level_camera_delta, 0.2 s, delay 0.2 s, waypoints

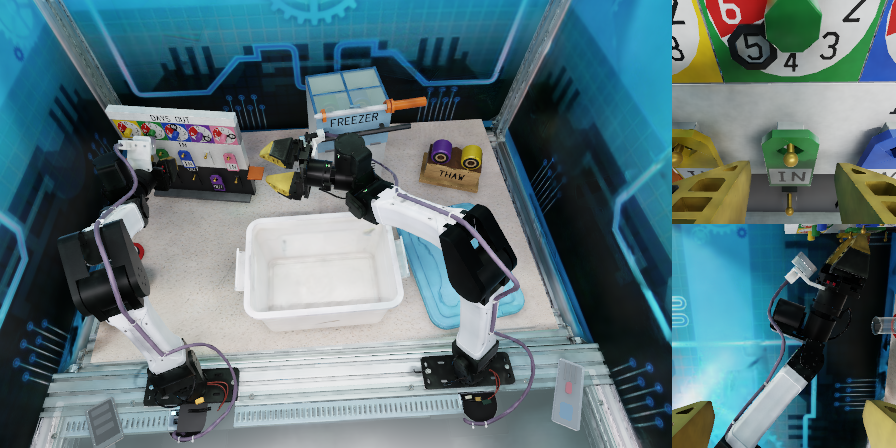R -139 645 543, -99 0 16, 0 100 0, 73. L -440 772 672, 8 33 94, 100 1 -9, 43. Camera 945, 0 85 53, 100 0 0

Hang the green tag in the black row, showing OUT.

R500500500501500501501 L500509512499499499501
